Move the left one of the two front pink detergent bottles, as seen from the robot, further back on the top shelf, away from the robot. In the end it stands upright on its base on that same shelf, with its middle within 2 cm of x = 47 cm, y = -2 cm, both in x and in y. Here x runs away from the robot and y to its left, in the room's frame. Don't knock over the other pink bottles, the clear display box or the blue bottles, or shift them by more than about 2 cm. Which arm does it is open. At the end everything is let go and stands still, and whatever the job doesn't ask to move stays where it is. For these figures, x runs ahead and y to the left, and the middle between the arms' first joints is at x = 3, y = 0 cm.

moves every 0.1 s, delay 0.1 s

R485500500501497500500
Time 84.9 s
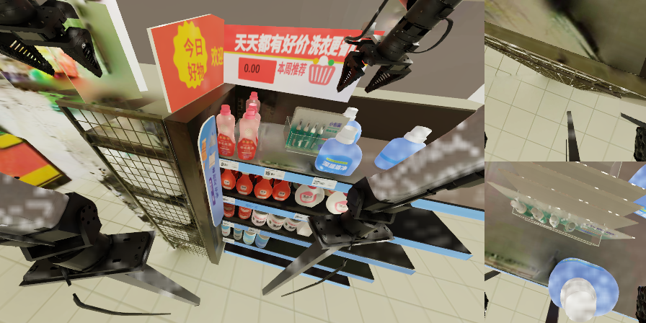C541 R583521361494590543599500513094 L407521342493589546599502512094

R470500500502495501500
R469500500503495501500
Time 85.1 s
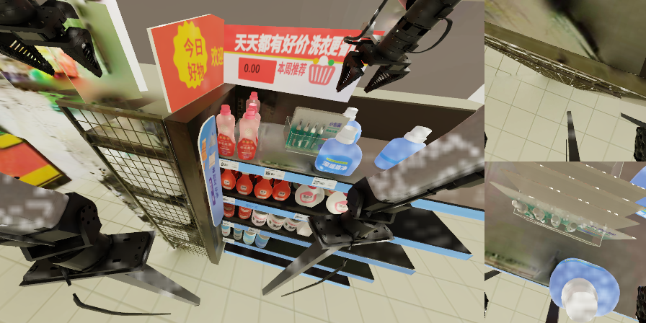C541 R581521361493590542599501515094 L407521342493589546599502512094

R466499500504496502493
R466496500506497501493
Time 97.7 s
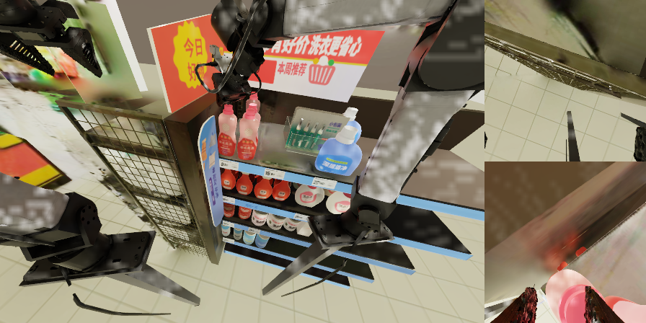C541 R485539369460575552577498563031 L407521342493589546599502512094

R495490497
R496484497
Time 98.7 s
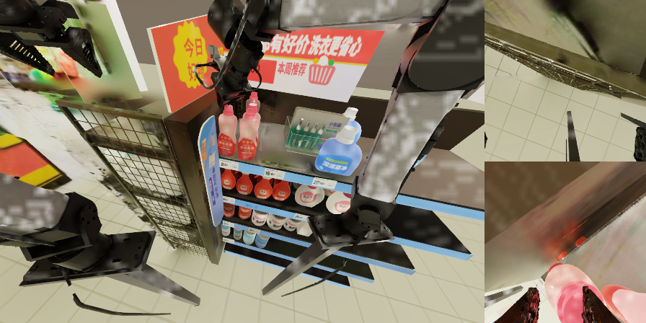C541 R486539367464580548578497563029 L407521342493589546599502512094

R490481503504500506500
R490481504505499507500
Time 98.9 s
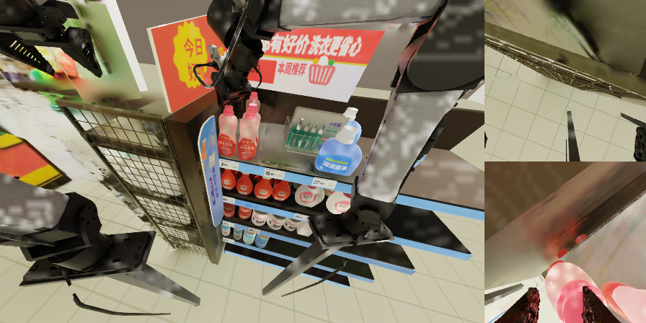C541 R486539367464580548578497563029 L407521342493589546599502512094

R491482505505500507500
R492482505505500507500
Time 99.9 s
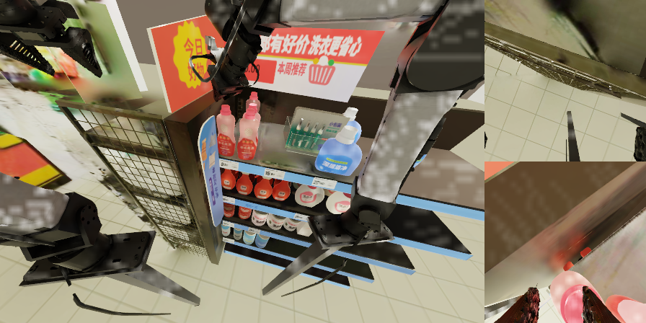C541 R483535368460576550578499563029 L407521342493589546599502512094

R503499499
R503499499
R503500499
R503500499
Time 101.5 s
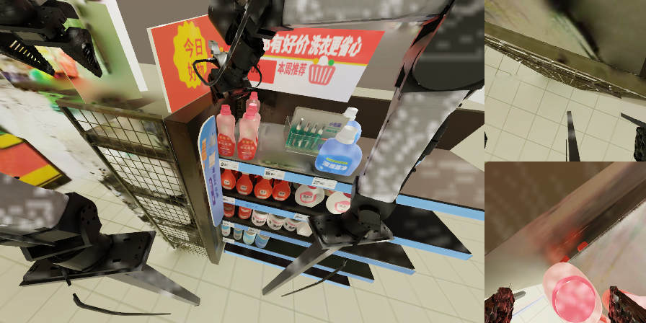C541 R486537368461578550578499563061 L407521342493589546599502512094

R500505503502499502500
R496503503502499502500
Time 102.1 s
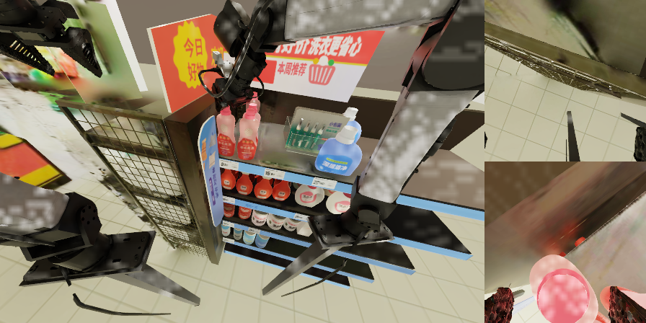C541 R488543368462578549578499563061 L407521342493589546599502512094

R496498503503499503500
R497499502502499502500
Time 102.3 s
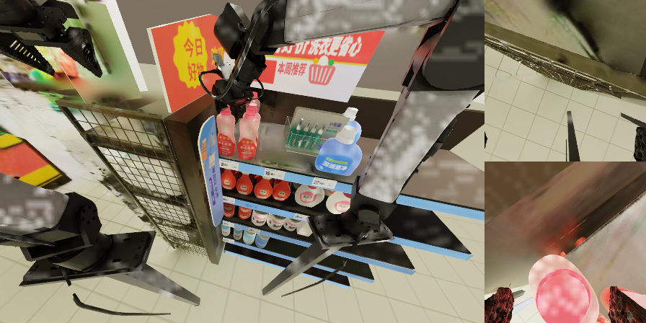C541 R488543368461578550578499563061 L407521342493589546599502512094

R497497502
R496494502502499502500
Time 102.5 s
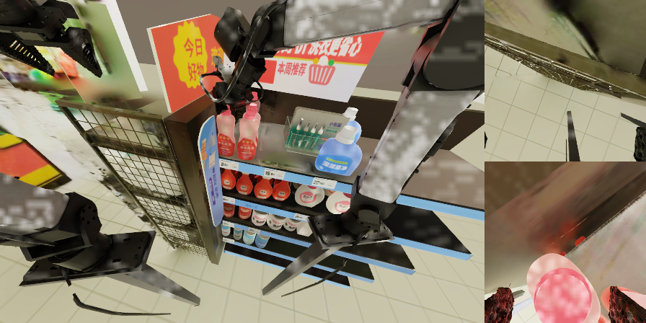C541 R488544368462578550578499563061 L407521342493589546599502512094

R496494502502499502500
R497494502502499502500
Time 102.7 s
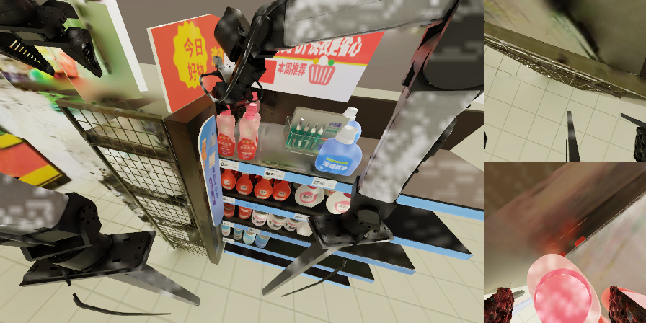C541 R488544368461578550578499563061 L407521342493589546599502512094

R497494502
R498495501
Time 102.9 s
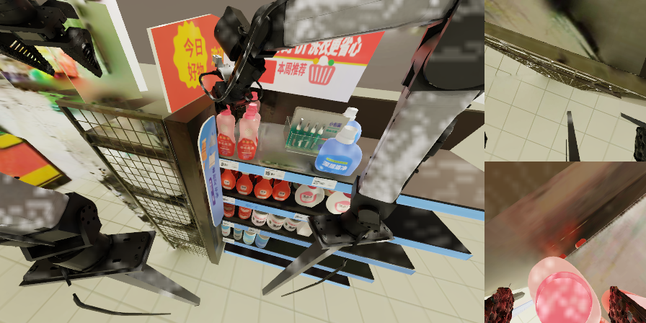C541 R487544368461577550578499563061 L407521342493589546599502512094

R499496501
R499497501
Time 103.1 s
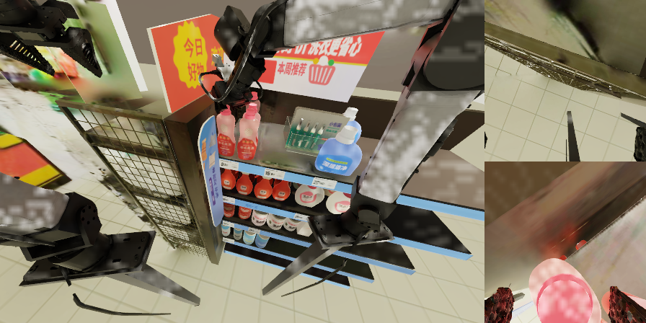C541 R487544369460577550578499563061 L407521342493589546599502512094

R499497500
R500498500
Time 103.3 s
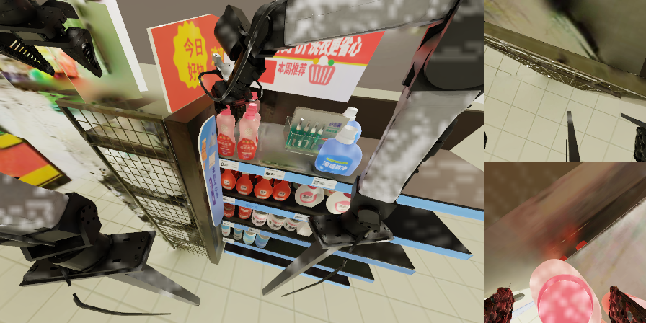C541 R487543369460577550577499563061 L407521342493589546599502512094

hold
hold
hold
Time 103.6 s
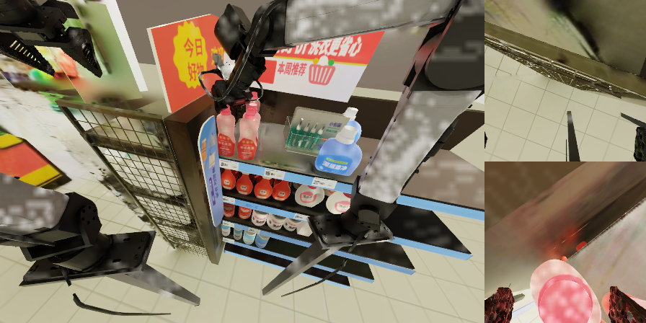C541 R487543368460576550577499563061 L407521342493589546599502512094

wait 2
R500498501
R500497502
R500497502500500500494
R500497502500500500494
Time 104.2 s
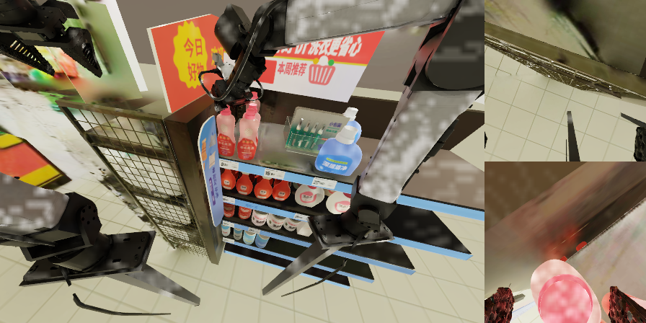C541 R487543368460576550577499563060 L407521342493589546599502512094

R500497502500500500488
R500497502500500500488
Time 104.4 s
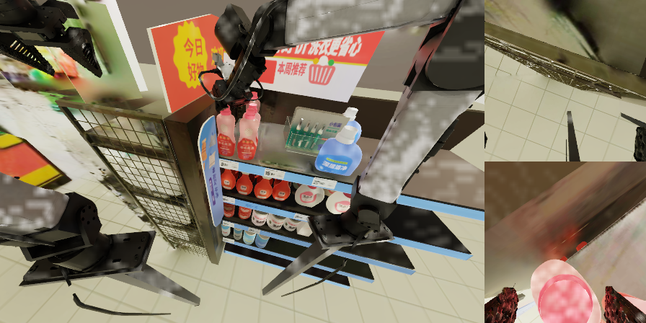C541 R487543368460576550577499563054 L407521342493589546599502512094

R500497502500500500488
R500498501500500500488
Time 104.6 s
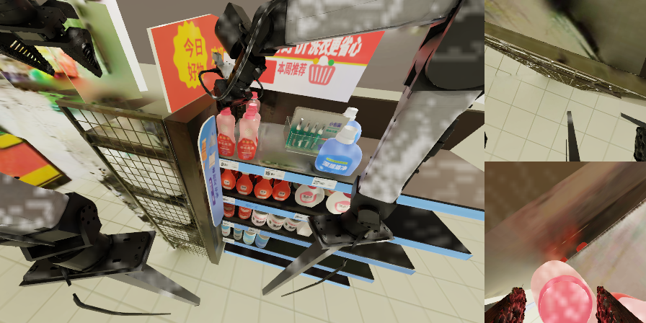C541 R487542369459576551577499563044 L407521342493589546599502512094

R501501500500500499488
R501503500499500499488
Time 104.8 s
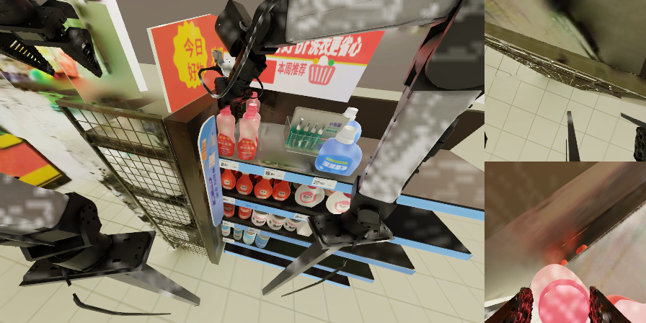C541 R487541369459575551577499563035 L407521342493589546599502512094

R501503499499500499488
R501502499499500499488
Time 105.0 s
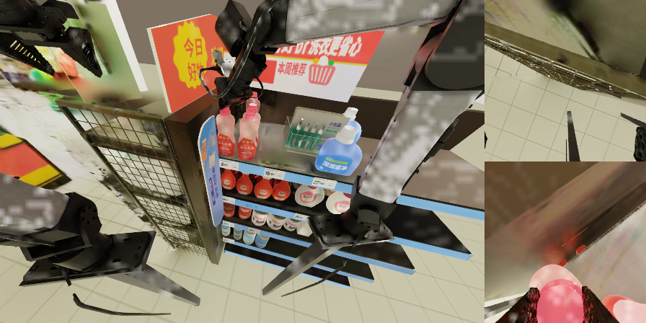C541 R487541369459575551577499563028 L407521342493589546599502512094

R501503499499500499488
R501503499499500499494
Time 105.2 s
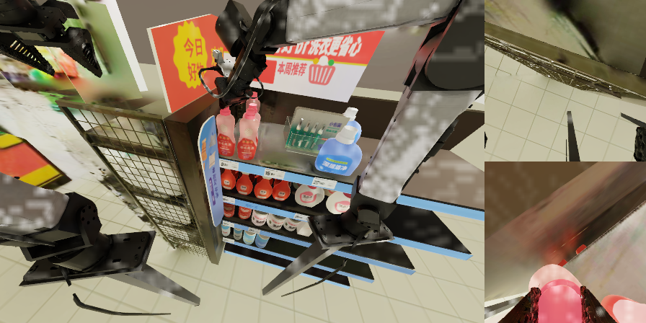C541 R487541369459575551577499563026 L407521342493589546599502512094

R500502499499500499494
R501502499499500499494
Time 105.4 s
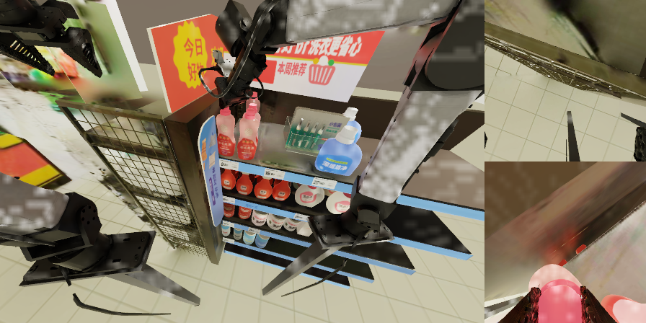C541 R487541369459576551577499563026 L407521342493589546599502512094

R500502499499500499504
R500502500
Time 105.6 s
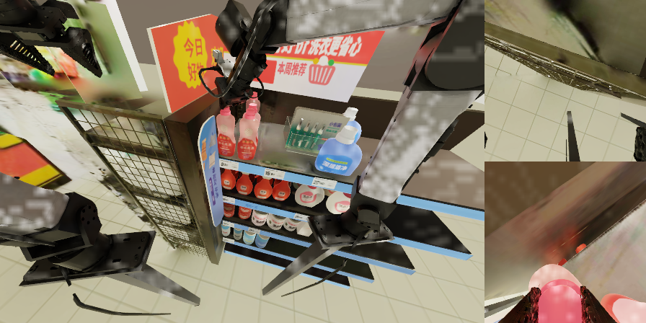C541 R487541369459576551577499563026 L407521342493589546599502512094

R500502500
R499502500
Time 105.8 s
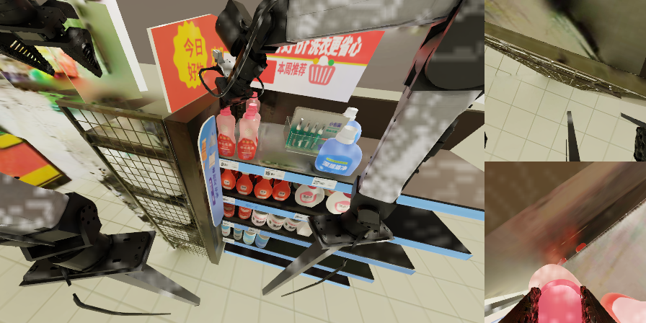C541 R487541369459576550577499563026 L407521342493589546599502512094

R499502500
R499502501
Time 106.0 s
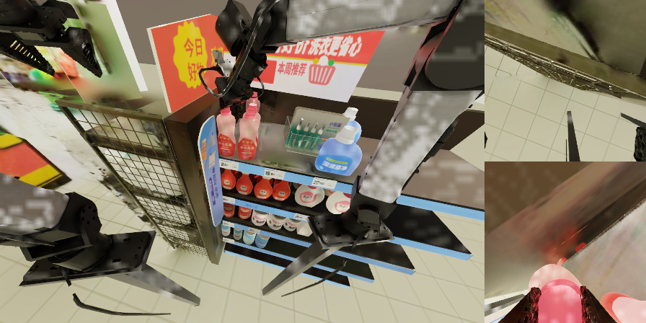C541 R487541369459576550577499563026 L407521342493589546599502512094

R499502501
R499502501
R499502501
R499502501
R499502501
hold
R499488502
R499475504
R499470507
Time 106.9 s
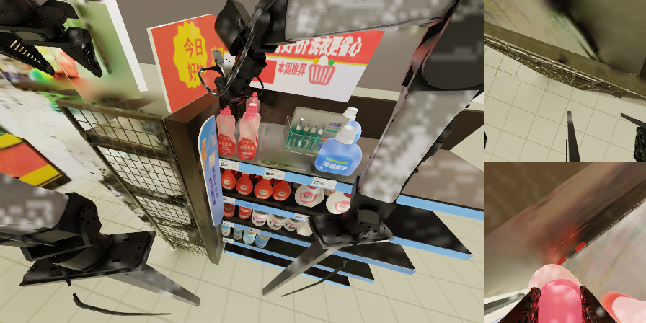C541 R487541369460578549577499564026 L407521342493589546599502512094

R498467511502500502500
R499474510504500503500
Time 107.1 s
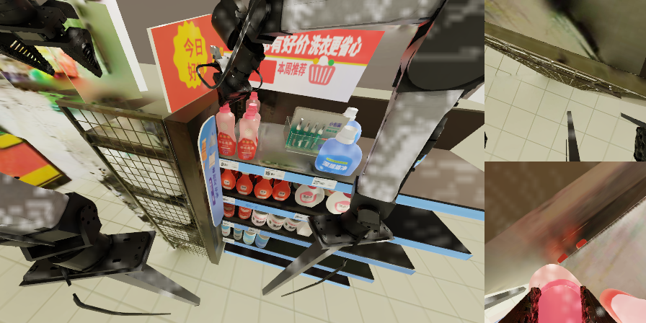C541 R486538370461579548577499564026 L407521342493589546599502512094

R500483507504500503500
R500489504503500502500
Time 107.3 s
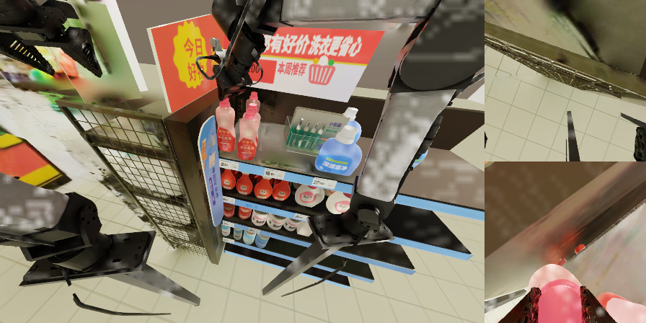C541 R486535371461578548577499563026 L407521342493589546599502512094

R499489504503500503500
R498488505504500503500
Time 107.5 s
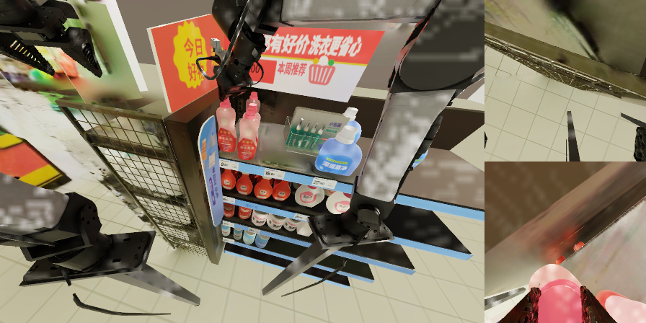C541 R487536371462579548577499563027 L407521342493589546599502512094

R497486505504500504500
R497486505504500504500
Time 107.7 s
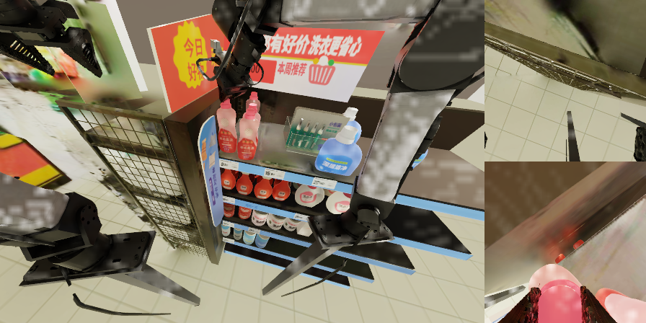C541 R487536371462580547577499564027 L407521342493589546599502512094

R497486505504500504500
R496487505504500504500
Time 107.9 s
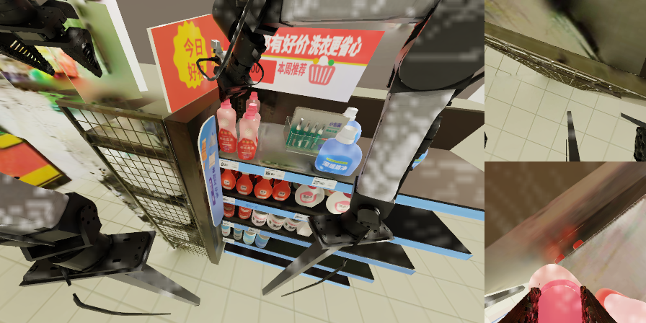C541 R487536371462580547577499564027 L407521342493589546599502512094

R496487504504500504500
R497489503503500504500
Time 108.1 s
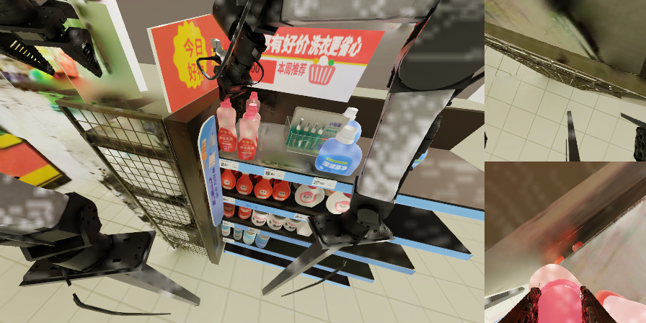C541 R487536371462579548577499564027 L407521342493589546599502512094

R498491501502500503500
R500493500
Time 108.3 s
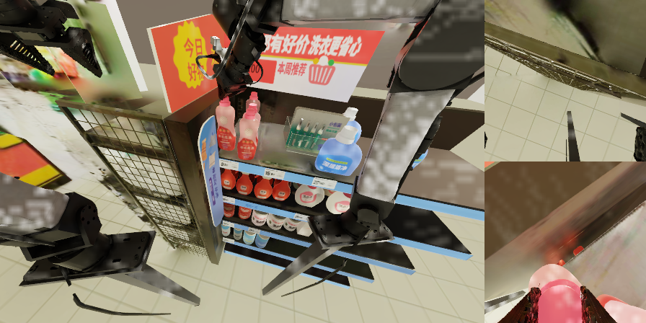C541 R486535372460578549577499564027 L407521342493589546599502512094

R501494499
R501495499
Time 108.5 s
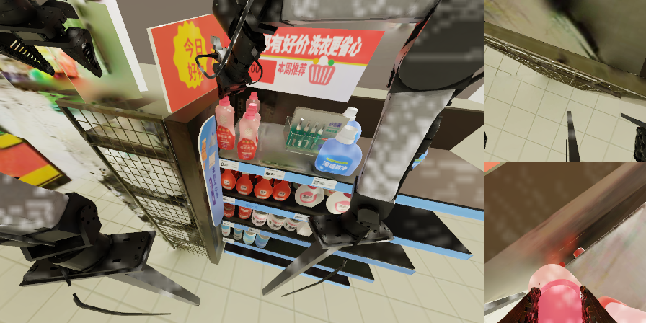C541 R486534372460577549577499564027 L407521342493589546599502512094

R501495499
R501495499
R501495499
R501496499
R501496499
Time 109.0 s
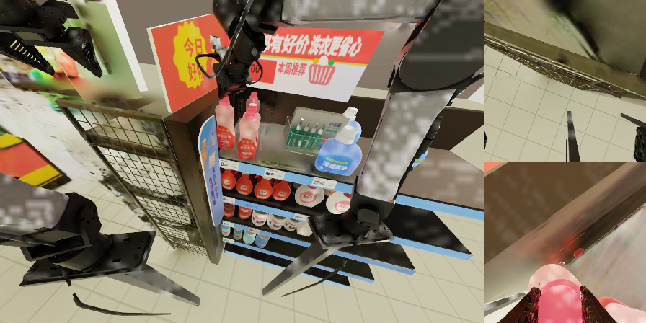C541 R486534372460577549577499564027 L407521342493589546599502512094

R501498499
hold
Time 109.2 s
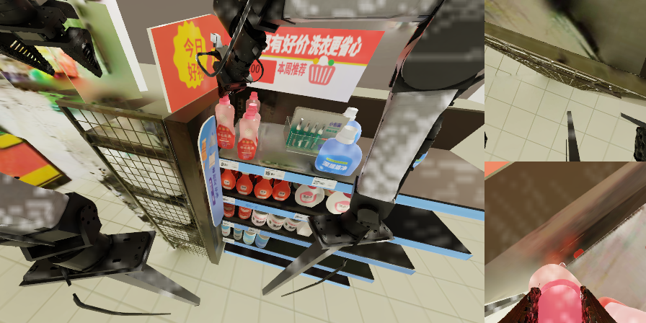C541 R486533372459577550577499564027 L407521342493589546599502512094

hold
R500503500
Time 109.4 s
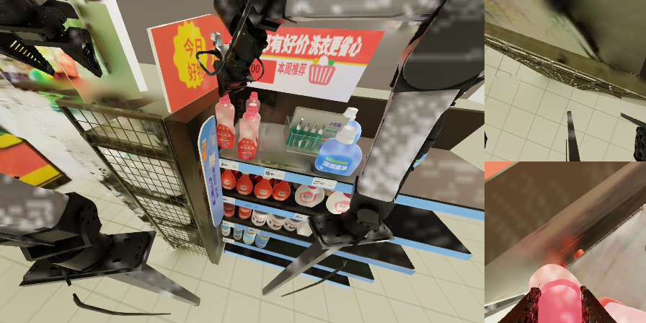C541 R486533372459576550577500564027 L407521342493589546599502512094

R500502500
R500502500
R499503500
R499502500
R499502500
R500502500
R499502509
R498502517
R500503531
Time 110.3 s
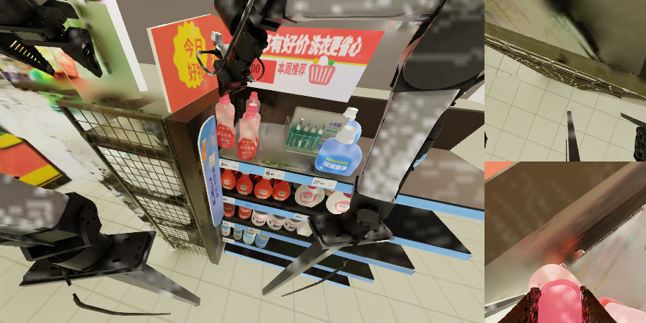C541 R486532373458576550577500564027 L407521342493589546599502512094

R501510541
R500522532497499495500
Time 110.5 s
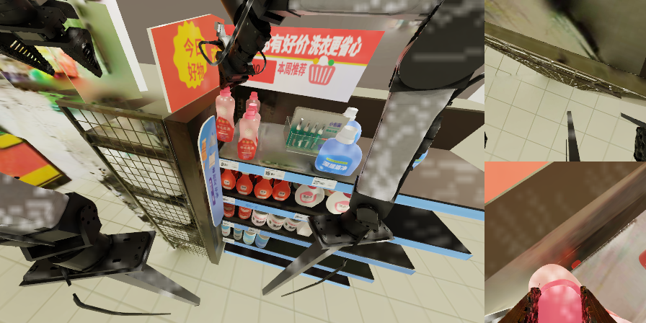C541 R487527378456573553578502563027 L407521342493589546599502512094

R504533528496498493500
R507534522495497493500
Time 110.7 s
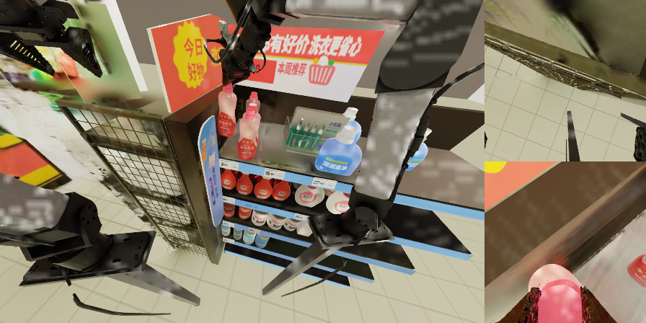C541 R489528385458572554579501561027 L407521342493589546599502512094

R506530520496497495500
R506530516496497496500
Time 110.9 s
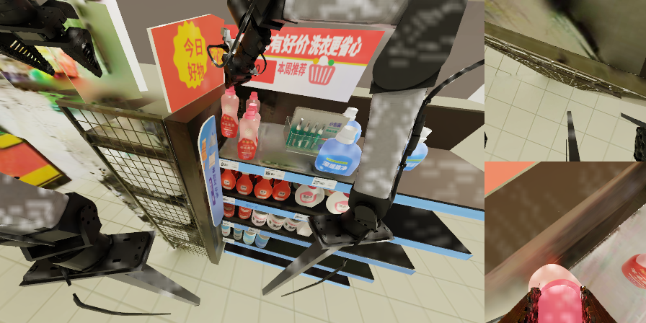C541 R490530387459574553579500561027 L407521342493589546599502512094

R506530513497497497500
R504532509497497497500
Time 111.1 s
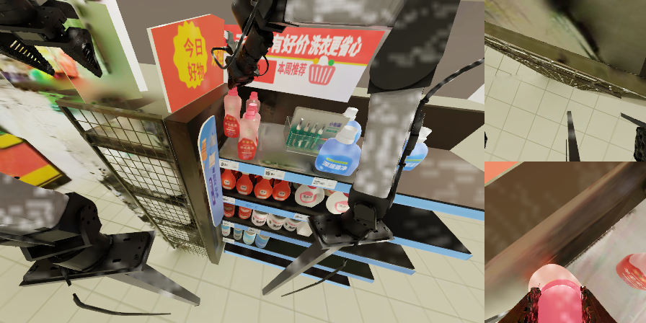C541 R493531390459574553579500561027 L407521342493589546599502512094

R503534505497497497500
R501532501496497497500
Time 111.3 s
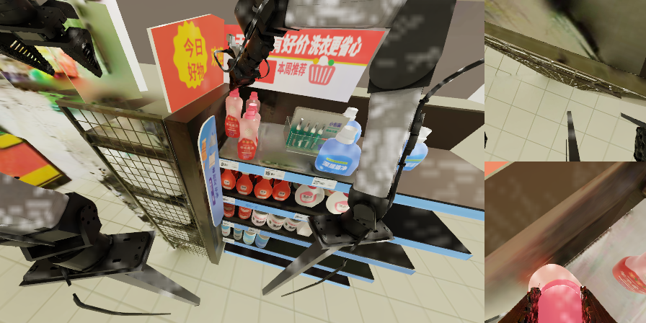C541 R494533392459574553579499562027 L407521342493589546599502512094

R498526500497498498500
R497522499
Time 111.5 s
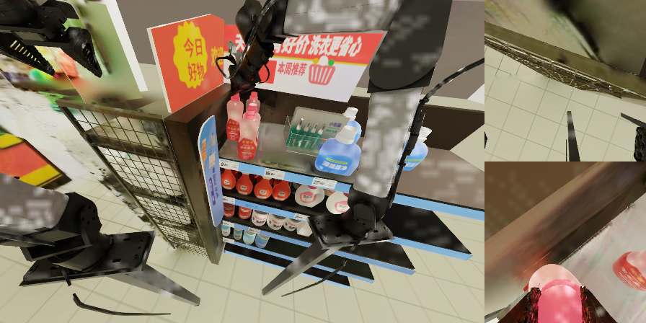C541 R494537392460576552578499562027 L407521342493589546599502512094

R497522499
R498522498
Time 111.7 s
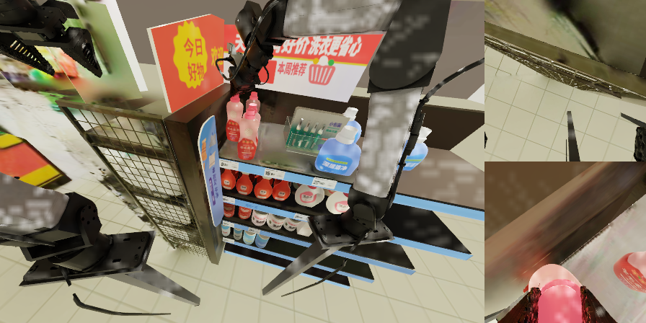C541 R494538392459575552578499562027 L407521342493589546599502512094

R499518498
R498514498
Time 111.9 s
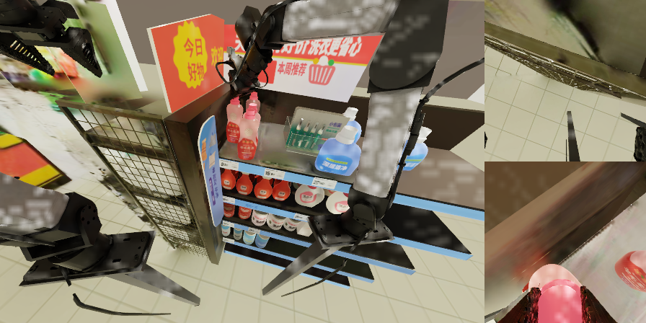C541 R494540392460576551578499562027 L407521342493589546599502512094

R498512498
R499513497
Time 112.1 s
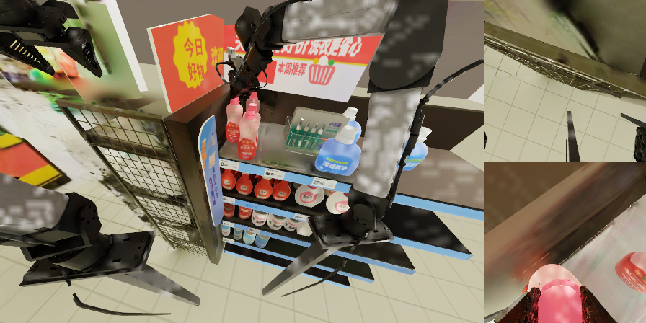C541 R494540393459575552578499562027 L407521342493589546599502512094

R499514497498498498500
R500514496498498498500
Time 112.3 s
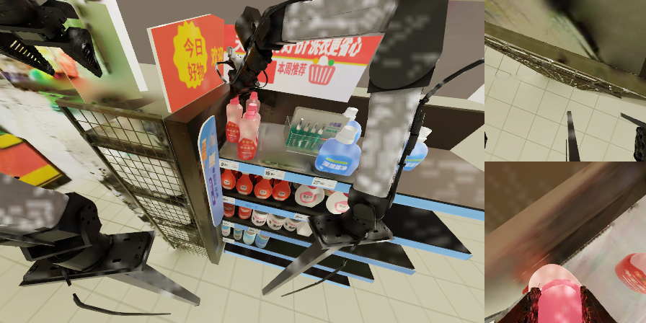C541 R494540393459575552578499562027 L407521342493589546599502512094

R500512497498499498500
R500508498
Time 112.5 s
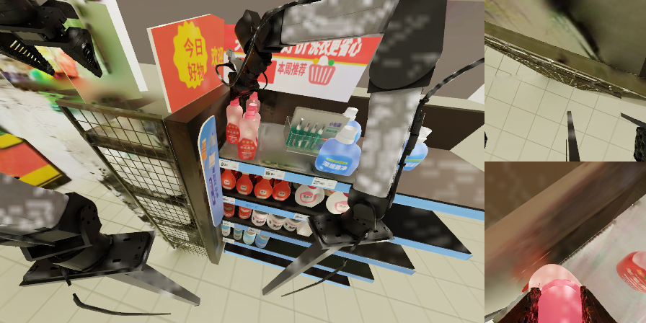C541 R494541393459576551578499563027 L407521342493589546599502512094

R500506498
R501506498
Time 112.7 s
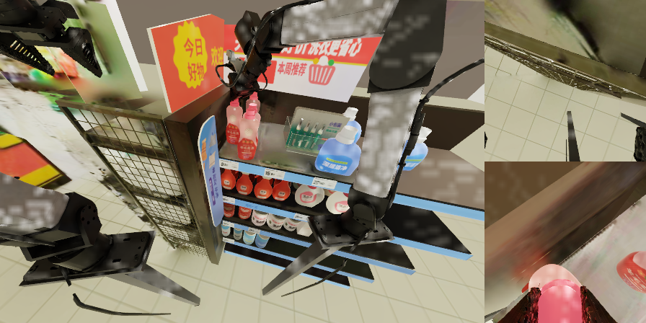C541 R494541393459576551578499563027 L407521342493589546599502512094

R501506498
R501506498
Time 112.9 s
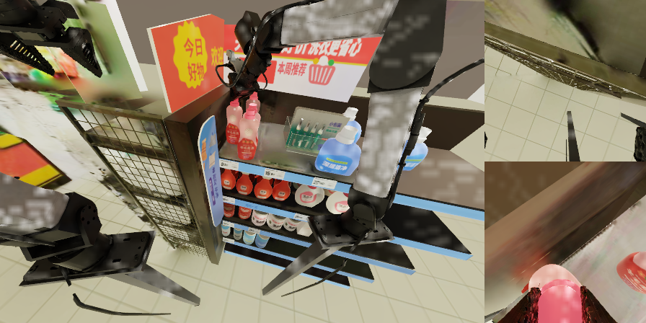C541 R494541393459575551578499563027 L407521342493589546599502512094

R502506498
R502505498
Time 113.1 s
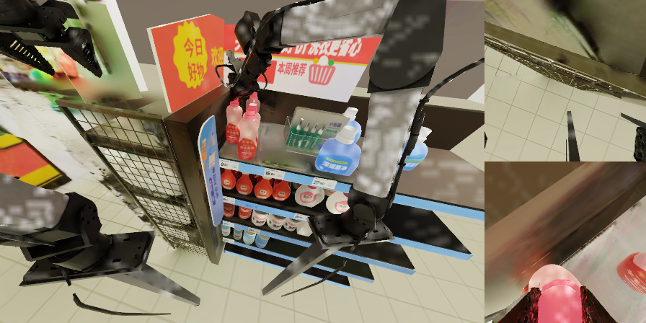C541 R494541393459575552578499563027 L407521342493589546599502512094

R502505498
R502505498
R502505498
R502505498
R502505498498500499536
R502505499498500499536
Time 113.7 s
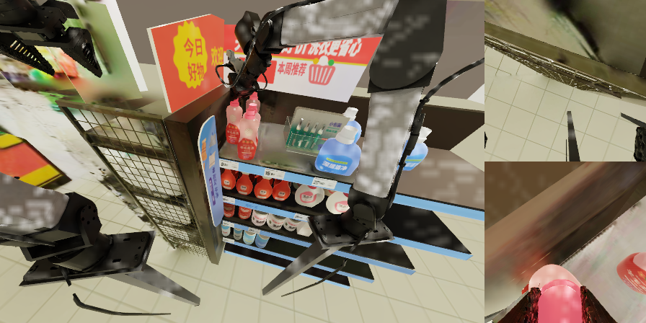C541 R494542393459575551578499563034 L407521342493589546599502512094

R501504499499500499521
R500502498
